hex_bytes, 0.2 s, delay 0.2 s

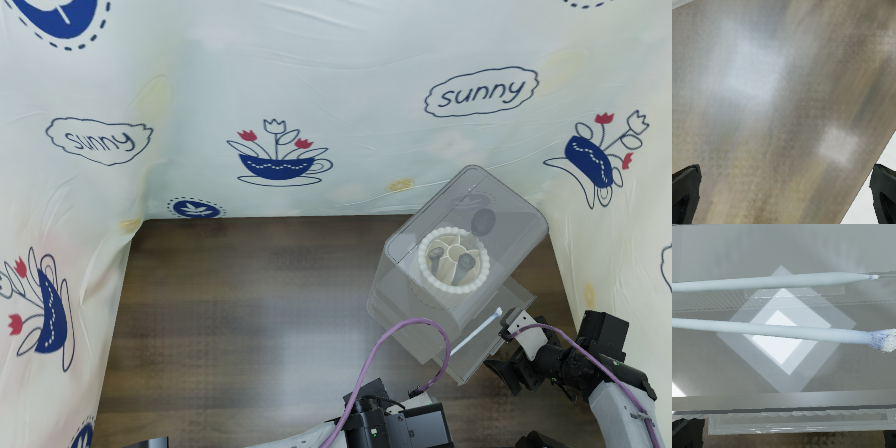R 342 850 160, -43 80 41, 71 2 70, 89. L 96 792 16, 21 97 11, 43 1 -90, 89. Camera 938, 2 89 45, 100 -2 0

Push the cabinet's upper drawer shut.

82D7FD84B7EE8CC8070007077AE7CB7F77C3815000
